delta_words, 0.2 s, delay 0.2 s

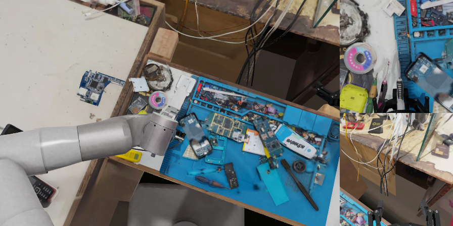R 420 827 287, -18 58 80, 97 -1 23, 70. L 2 973 196, 10 97 23, 92 0 -40, 12. Camera 985, 0 97 25, 100 0 0

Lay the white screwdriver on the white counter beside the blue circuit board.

L left 2 up 20 away 1 tipaway 0 close 12
